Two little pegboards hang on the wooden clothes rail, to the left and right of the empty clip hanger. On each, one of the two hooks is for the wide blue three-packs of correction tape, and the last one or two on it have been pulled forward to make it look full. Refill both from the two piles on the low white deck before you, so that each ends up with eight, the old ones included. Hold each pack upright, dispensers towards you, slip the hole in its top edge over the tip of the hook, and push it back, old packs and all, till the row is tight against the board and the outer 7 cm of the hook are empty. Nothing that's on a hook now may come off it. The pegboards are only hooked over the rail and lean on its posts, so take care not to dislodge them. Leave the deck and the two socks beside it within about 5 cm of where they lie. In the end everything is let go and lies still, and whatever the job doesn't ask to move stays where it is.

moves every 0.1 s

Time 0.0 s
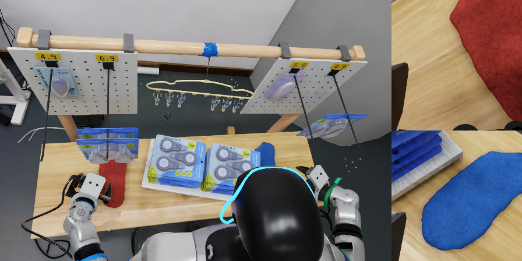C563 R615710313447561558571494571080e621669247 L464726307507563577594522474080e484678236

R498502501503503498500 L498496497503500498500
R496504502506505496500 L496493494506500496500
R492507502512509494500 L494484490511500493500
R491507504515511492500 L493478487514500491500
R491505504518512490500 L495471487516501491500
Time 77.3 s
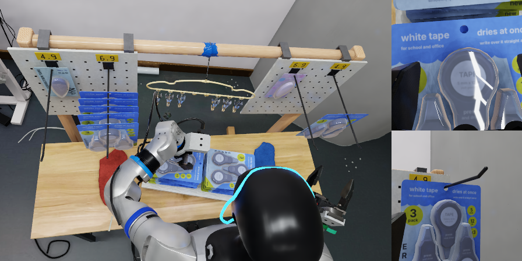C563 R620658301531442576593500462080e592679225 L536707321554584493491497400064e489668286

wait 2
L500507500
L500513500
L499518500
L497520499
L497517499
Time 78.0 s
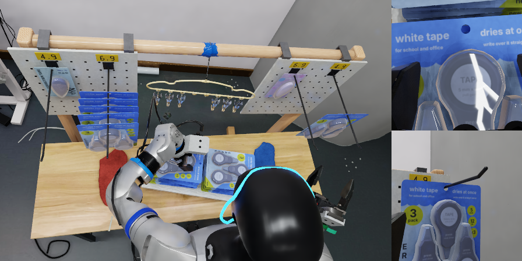C563 R620658301531442576593500462080e592679225 L537712321556583493491497400064e489670286

L497513500
L498509500500500502494
L498506499500500502494
L498505498
L498504498
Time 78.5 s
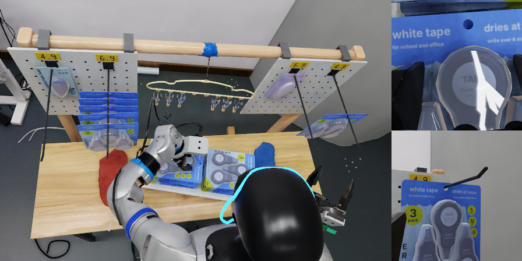C563 R620658301531442576593500462080e592679225 L537714322556583493492497400059e490671286

L498504498
L498503498
L498502499500500501470
L499501499500500501470
L499501500500500501482
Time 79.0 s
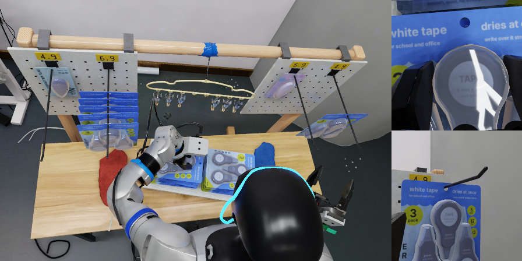C563 R620658301531442576593500462080e592679225 L536714321555583493491497400046e490671285

L499501500500500500483
L499501500500500500483
hold
hold
L499498500
L499495500500500498490
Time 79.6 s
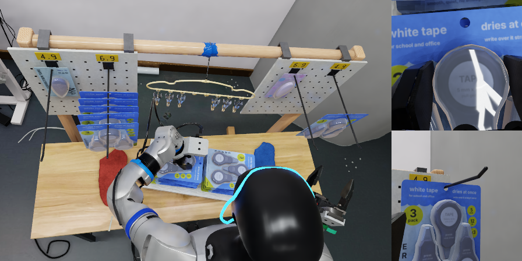C563 R620658301531442576593500462080e592679225 L536714321555583493491497400046e490671285

L499486500499500493490
L501477500499500488490
L505478500499501489490
L505486500500501493490e496494502
L504493500500501497490e498495502
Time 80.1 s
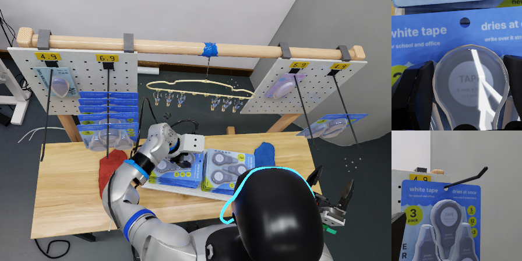C563 R620658301531442576593500462080e592679225 L535710321561579493492497400046e487670284

L504495499
L505495500
L505495500
L503496501
L502498500
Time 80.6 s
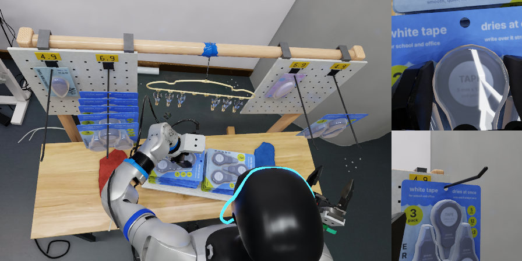C563 R620658301531442576593500462080e592679225 L536709321562578492491497400046e487669285

L501498501
hold
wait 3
L506492498502497497490
L512484496505495495490
L516474494509491490490
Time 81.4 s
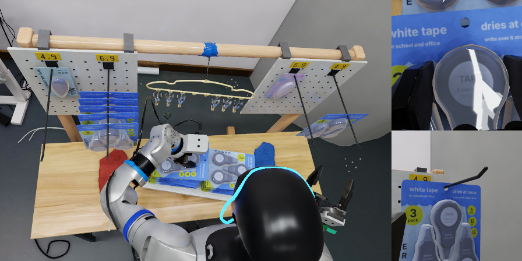C563 R620658301531442576593500462080e592679225 L539705321566575498494502400046e486670283

L515469494512488488490
L511468493513487486490
L507468493513488485490
L500472494513487484490
L496474495514487484490
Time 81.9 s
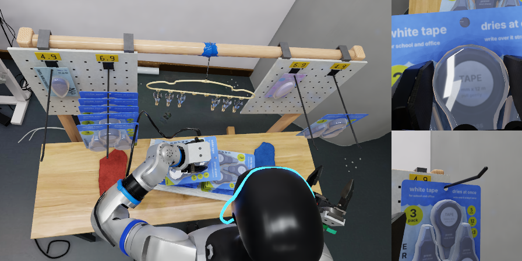C563 R620658301531442576593500462080e592679225 L543694317578558523516518403046e482675272

L492477495514487485490
L490478495514488485490
L487480494514487485490
L486480494514487484490
L483482492514487485490
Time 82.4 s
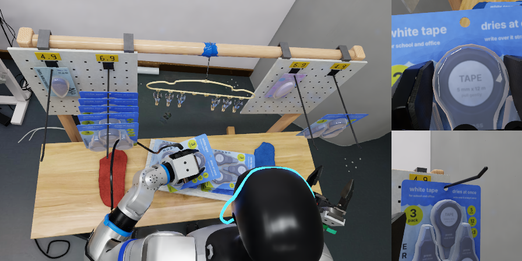C563 R620658301531442576593500462080e592679225 L537687314581533549541527413046e481679252

L480483492514486485490
L477484490514486486490
L475485488514485487490
L473487485513485488490
L472487483512484488490
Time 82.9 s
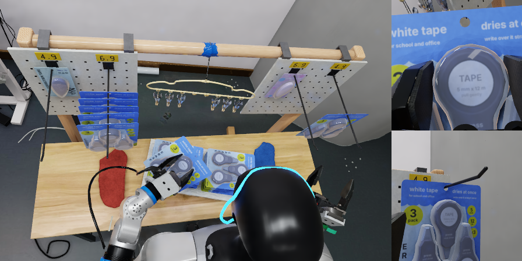C563 R620658301531442576593500462080e592679225 L526681309570505571567530432046e488679232

L472488481512484489490
L472488480511484488490
L471487479511485488490
L470487478510485487490
L468485478510485486490
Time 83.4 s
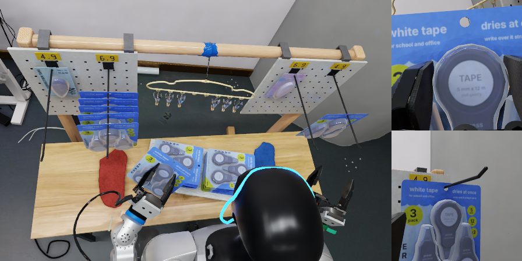C563 R620658301531442576593500462080e592679225 L512675302548480586587527458046e498676219

L468485478509485487490
L466485479509485487490
L465485480509484487490
L476490486506489491490
L476489486506490491490
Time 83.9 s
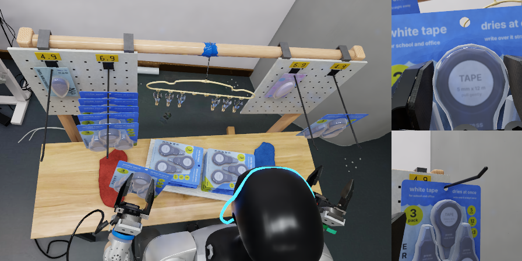C563 R620658301531442576593500462080e592679225 L498668295524461589597516481046e504674215

L472487486506489490490
L475490487505490491490
L475488488505490492490
L474486489505490491490
L475485492505490491490
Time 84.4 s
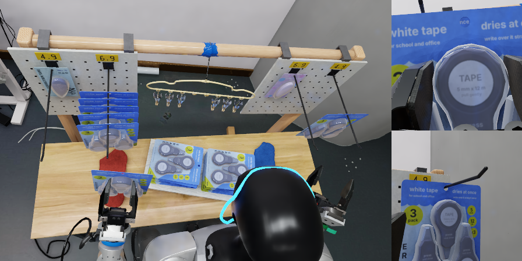C563 R620658301531442576593500462080e592679225 L488662291507450586600507496046e505673215

L480486496505491493490
L487490500503494495490
L491494504501496496490
L496498506499498498490
L499501507
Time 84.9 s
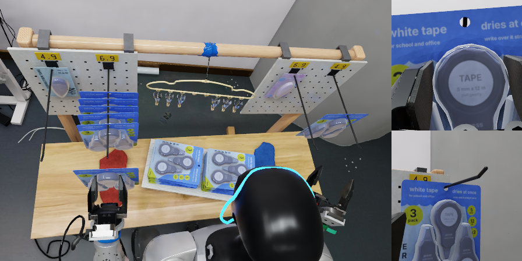C563 R620658301531442576593500462080e592679225 L480657292493443582600498507046e504675216

L502503504497501500490
L504504503497501501490
L504504503497501501490
L504504502497501501490
L504504501497501501490
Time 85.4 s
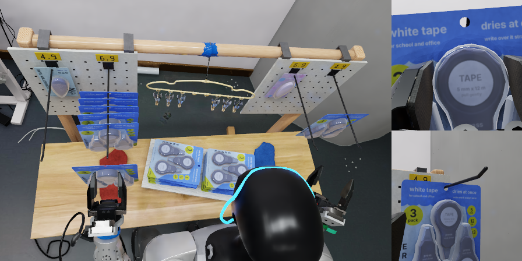C563 R620658301531442576593500462080e592679225 L480657293493443582600498507046e503676217

L504504500497501501490
L504504500497501501490
L504504500497501501490
L504504500497502501490
L504503500497502501490
L503502500
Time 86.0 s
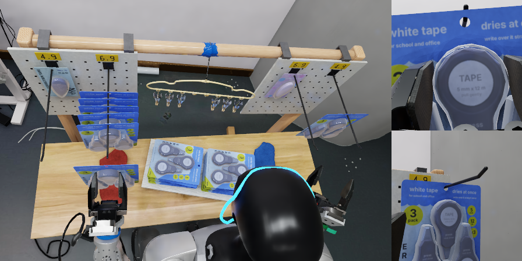C563 R620658301531442576593500462080e592679225 L480657293494444583600499506046e503675217

hold
hold
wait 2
L500496500
L500493501
L500490501
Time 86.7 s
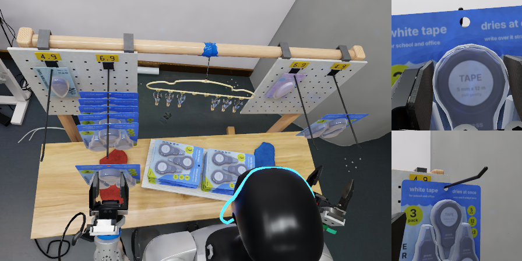C563 R620658301531442576593500462080e592679225 L481656294495445584600499505046e503674216

L499489501
L499492502
L499494502
L498497503
L499498503
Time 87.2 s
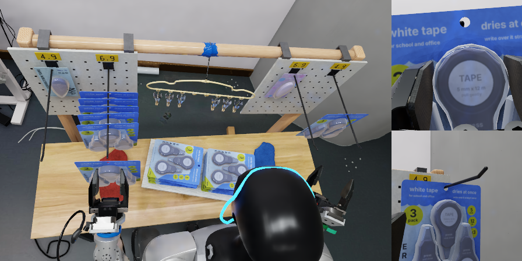C563 R620658301531442576593500462080e592679225 L481654295495446584600499505046e502674216

L499499504
L499499504
L499499504
L498499504
L498500505
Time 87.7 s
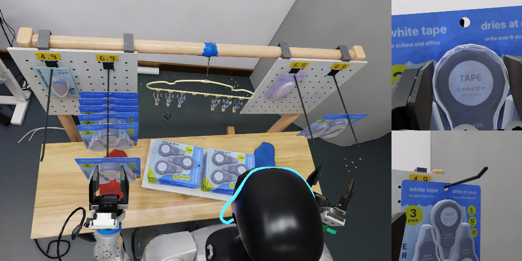C563 R620658301531442576593500462080e592679225 L481654296495445584600499505046e501675217

L498501506
L498503506
L498503505
L498503503
L498502502
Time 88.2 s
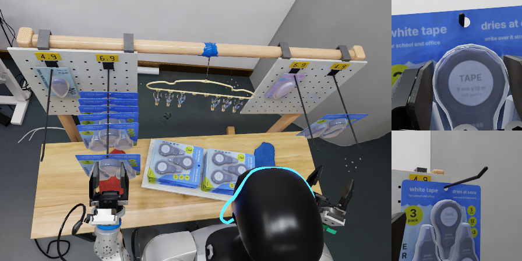C563 R620658301531442576593500462080e592679225 L481654298495445584600499505046e500676219

L499501501
hold
hold
L498501504
L497503508
L497503516501499500490
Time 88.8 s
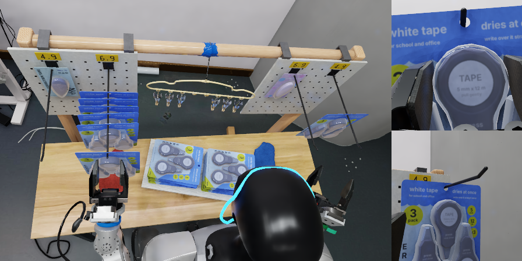C563 R620658301531442576593500462080e592679225 L481655300495444583600499505046e499678221

L497503522
L497502530501499500490
L497503535501500500490
L496503538
L496504538500500500490
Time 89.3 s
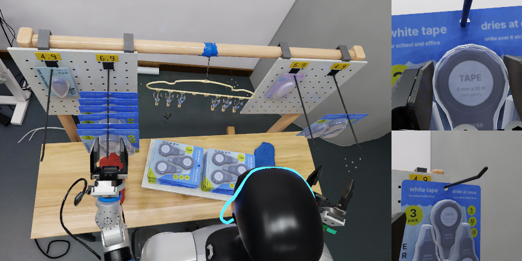C563 R620658301531442576593500462080e592679225 L479655312495442581600499505046e496684232

L497504528
L498504519
L499503509498499500519
L500500504499500500519
L501500502500500500514
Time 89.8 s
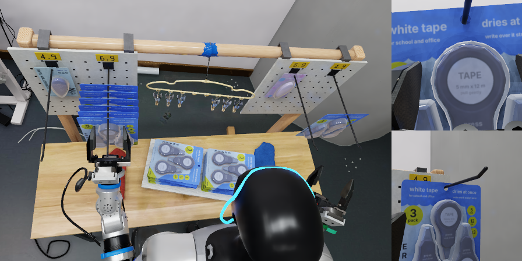C563 R620658301531442576593500462080e592679225 L478656320494443582600499506062e494686239

hold
hold
hold
hold
L500501494
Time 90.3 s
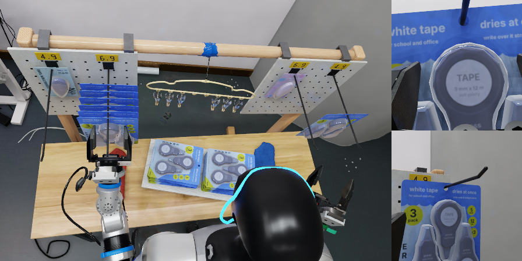C563 R620658301531442576593500462080e592679225 L478656320494443582600499506064e494686239

L501503487
L513509484497504504500
L526512484495508509500
L535516486493511512500
L538517487493511513500
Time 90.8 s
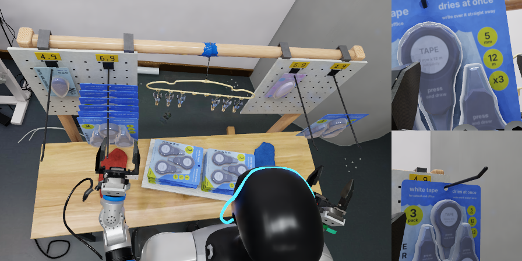C563 R620658301531442576593500462080e592679225 L486662314506450586600508498064e496684232

L531514489494509510500
L532515490494509510500
L534518490492510511500
L529515492493509510500
L530516493493510511500
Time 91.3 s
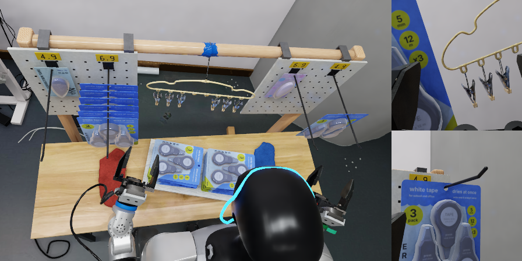C563 R620658301531442576593500462080e592679225 L500668311526462589596523482064e497681227

L532519495491511512500
L525515496493509509500
L526517497492510509500
L528520498490512511500
L532525500488514514500
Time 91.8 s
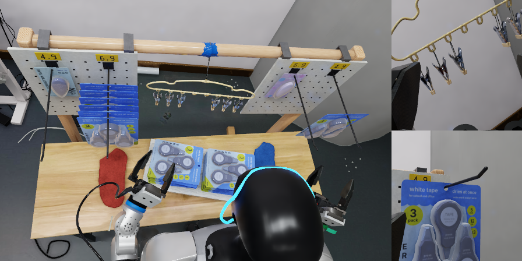C563 R620658301531442576593500462080e592679225 L511675310542477588588533466064e496680226

L532526501487514514500
L530527503487514514500
L528526504487514514500
L525526506487514514500
L524526506487513514500
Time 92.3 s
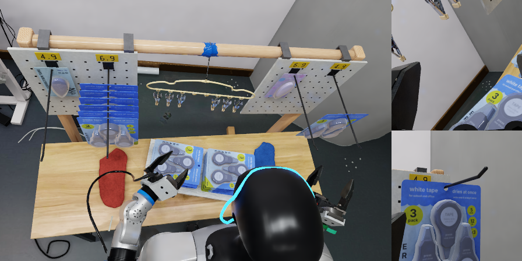C563 R620658301531442576593500462080e592679225 L524687313564507577568542440064e490681233

L522525507487513514500
L521524506486513514500
L518522506486513514500
L517522505485512514500
L515521504485512515500
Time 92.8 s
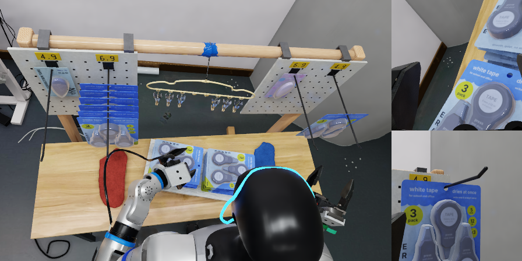C563 R620658301531442576593500462080e592679225 L533696317574534558544541420064e485682247

L514520503486512515500
L511519501485512515500
L509519501485512515500
L505518501484512515500
L503518501484511515500
